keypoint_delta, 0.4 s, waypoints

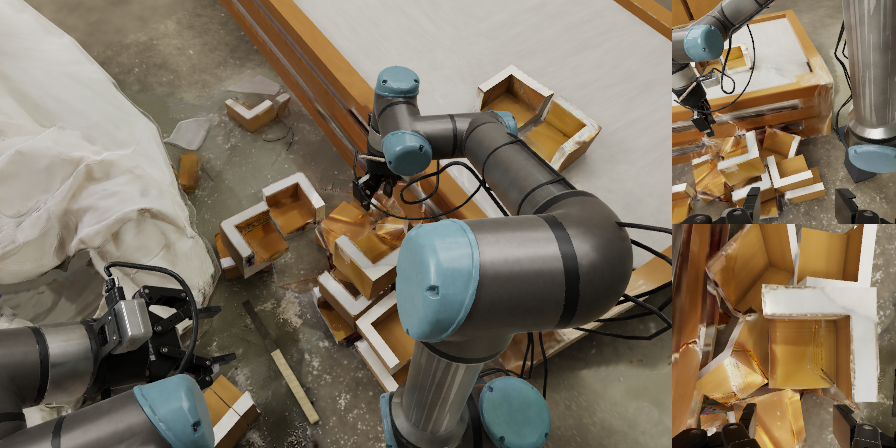R 89 926 619, -6 99 -13, -78 -13 -61, 60. L -150 621 208, 64 68 36, 38 13 -92, 59. Camera 1257, 0 86 51, 100 0 0

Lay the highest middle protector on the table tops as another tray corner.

R450525413499500493507500497 L500500500502501496498499504
